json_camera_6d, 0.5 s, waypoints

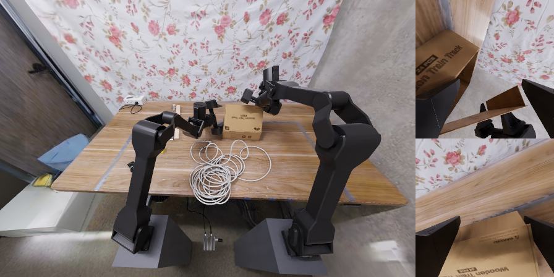R 253 -176 682, 1 -5 100, 92 39 1, 86. L 82 -135 722, 70 -39 59, -23 -92 -33, 85. Camera 543, -1 -69 -72
{"right": {"position": [0.253, -0.176, 0.682], "rotation": [0.393, -0.918, -0.047, 0.920, 0.393, 0.010], "gripper": 0.086}, "left": {"position": [0.082, -0.135, 0.722], "rotation": [-0.674, -0.095, 0.733, -0.229, -0.916, -0.330], "gripper": 0.085}}

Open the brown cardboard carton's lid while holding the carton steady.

{"right": {"position": [0.248, -0.168, 0.656], "rotation": [0.282, -0.959, -0.029, 0.959, 0.282, -0.002], "gripper": 0.086}, "left": {"position": [0.081, -0.127, 0.729], "rotation": [-0.681, -0.082, 0.728, -0.222, -0.924, -0.312], "gripper": 0.086}}
